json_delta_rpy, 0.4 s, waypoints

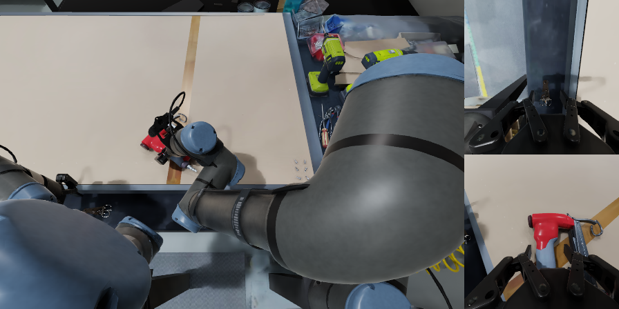R 459 211 35, 35 50 -79, 82 -57 0, 72. L 256 474 30, 0 0 -100, 100 0 0, 60. Camera 88 -11 692, 46 -1 -89, 0 -100 1

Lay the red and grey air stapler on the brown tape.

{"right": {"position": {"x": -8.2, "y": -11.5, "z": 15.7}, "rotation": {"roll": -0.2, "pitch": 0.3, "yaw": -0.1}, "grip": 0.83}, "left": {"position": {"x": 0.0, "y": 0.0, "z": -0.1}, "rotation": {"roll": -0.5, "pitch": 0.3, "yaw": 0.0}, "grip": 0.69}}
